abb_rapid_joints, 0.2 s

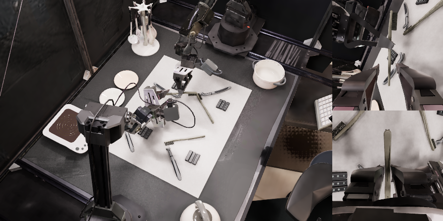R joints -11 6 29 22 36 -125, 41 -50 78, -16 41 -90, -11 90 43, 9. L joints 18 22 42 30 -47 46, 79 -20 72, -6 -94 -35, -44 34 -83, 29. Camera -244 589 989, 27 -49 -83, -88 -48 0
T_ROB_R: MoveAbsJ [-11.1,6.0,28.5,22.0,35.6,-124.8], vmax, fine, tool0;
T_ROB_R: g_MoveTo 9.0;
T_ROB_L: MoveAbsJ [17.9,21.8,42.4,30.3,-47.3,46.1], vmax, fine, tool0;
T_ROB_L: g_MoveTo 28.7;

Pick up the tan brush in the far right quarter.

T_ROB_R: MoveAbsJ [-11.0,5.9,28.6,22.1,35.3,-124.8], vmax, fine, tool0;
T_ROB_R: g_MoveTo 0.0;
T_ROB_L: MoveAbsJ [17.5,23.6,40.4,31.0,-47.3,45.6], vmax, fine, tool0;
T_ROB_L: g_MoveTo 28.2;
